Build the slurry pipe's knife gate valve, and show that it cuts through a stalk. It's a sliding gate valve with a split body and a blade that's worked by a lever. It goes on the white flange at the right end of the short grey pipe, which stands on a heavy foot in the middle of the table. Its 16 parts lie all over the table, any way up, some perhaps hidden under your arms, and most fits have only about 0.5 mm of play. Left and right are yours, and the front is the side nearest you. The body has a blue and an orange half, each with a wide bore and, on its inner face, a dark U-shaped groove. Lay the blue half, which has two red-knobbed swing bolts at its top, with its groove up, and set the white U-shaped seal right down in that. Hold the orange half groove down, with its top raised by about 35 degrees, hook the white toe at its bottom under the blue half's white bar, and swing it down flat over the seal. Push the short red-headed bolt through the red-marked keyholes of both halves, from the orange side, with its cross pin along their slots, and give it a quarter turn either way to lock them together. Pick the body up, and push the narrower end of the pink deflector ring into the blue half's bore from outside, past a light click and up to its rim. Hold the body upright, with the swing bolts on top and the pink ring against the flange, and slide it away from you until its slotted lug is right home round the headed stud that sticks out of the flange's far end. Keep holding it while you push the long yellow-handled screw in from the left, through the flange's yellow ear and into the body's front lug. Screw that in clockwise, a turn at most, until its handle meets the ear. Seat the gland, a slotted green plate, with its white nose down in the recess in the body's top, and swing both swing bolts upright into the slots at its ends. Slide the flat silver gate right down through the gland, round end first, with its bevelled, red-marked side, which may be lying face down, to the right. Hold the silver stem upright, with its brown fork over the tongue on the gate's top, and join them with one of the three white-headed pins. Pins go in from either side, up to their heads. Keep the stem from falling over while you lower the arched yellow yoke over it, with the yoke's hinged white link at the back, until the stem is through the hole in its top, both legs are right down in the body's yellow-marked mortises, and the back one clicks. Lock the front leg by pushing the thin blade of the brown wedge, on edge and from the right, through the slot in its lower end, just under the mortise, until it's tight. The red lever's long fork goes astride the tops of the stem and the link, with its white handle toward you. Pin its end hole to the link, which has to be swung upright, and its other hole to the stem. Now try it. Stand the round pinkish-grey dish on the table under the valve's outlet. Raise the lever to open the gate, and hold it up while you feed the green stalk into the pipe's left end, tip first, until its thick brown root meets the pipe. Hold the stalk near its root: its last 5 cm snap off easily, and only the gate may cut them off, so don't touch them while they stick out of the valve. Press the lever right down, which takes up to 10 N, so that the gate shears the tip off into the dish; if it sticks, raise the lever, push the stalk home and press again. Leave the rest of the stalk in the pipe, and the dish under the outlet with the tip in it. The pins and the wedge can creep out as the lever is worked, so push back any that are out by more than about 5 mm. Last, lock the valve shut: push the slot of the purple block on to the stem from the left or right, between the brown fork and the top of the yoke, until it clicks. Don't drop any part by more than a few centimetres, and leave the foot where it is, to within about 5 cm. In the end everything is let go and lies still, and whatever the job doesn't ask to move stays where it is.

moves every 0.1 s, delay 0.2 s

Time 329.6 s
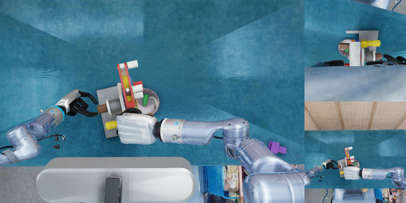C580 R490711272497599512402500478041e555616236 L452754289591541492481558579047e385667229

R537479499494513502506
R554473497490518503506
R565485500490521503507
R566502500491522502506
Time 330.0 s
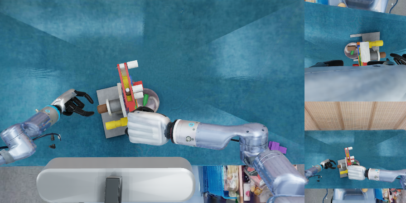C580 R500702270497600504400497491044e561611228 L450753289591541493481558579047e384665228

R564522498491522500507
R559531497493521500505
R555540496494520499506
R552544495494520499506
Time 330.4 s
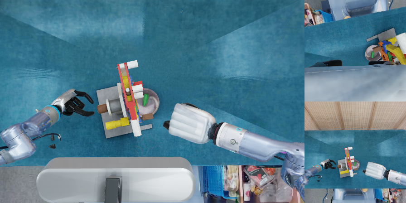C580 R526705271494600494402496521050e572610220 L450753289591541493481558579047e384665228

R549546493494521499507
R549547492494521499506
R548547490495523498507
R549546491497524497505
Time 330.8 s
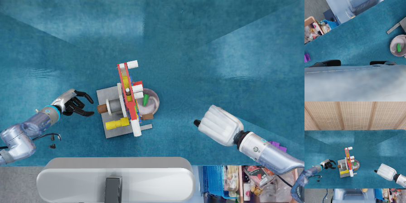C580 R548723269494599489412500548055e580619227 L450753289591540493481558579047e384665228

R548543488498526498506
R549542487499528497505
R549540486500530495500
R549539486501531494500
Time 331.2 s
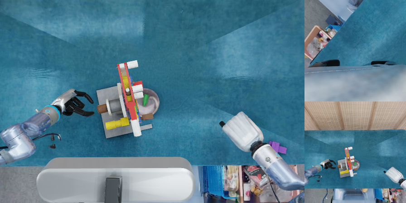C580 R570741266496599488435506576059e590634232 L450753289591540493481558579047e384665228

R548538487502532494500
R548538488503532493500
R548538490504531491500
R549538491505530490500
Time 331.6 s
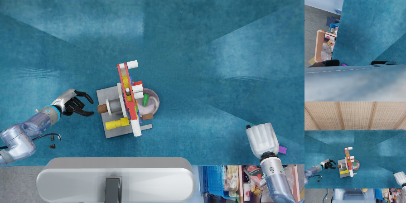C580 R592757261502600491475509596059e599654232 L450753289591540493481558579047e384665228

R541532493506526491500
R535527495505522492500
R523518498504515495500
R515511500503509497500
